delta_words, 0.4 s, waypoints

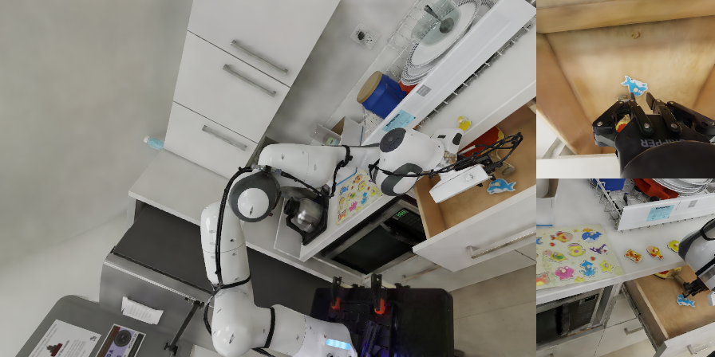R 47 674 695, 9 98 16, -85 0 52, 32. Camera 567, -32 16 93, 46 89 0

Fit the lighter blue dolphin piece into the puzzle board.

R right 6 down 40 tipaway 1 ccw 1 tipright 1 open 1
